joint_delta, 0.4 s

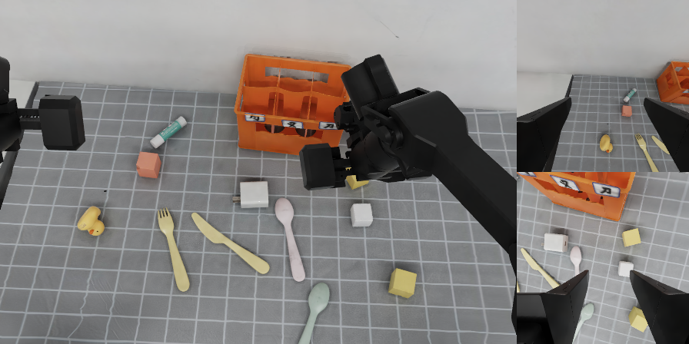R joints 24 100 82 -56 -1 14, 349 -140 156, 24 13 -96, 18 -98 -9, 49. L joints 1 70 75 -45 -1 0, 354 307 307, 77 3 -64, 2 -100 -2, 86. Camera -7 -8 833, 46 2 -89, 4 -100 0

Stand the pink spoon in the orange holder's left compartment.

R604789738367493580501
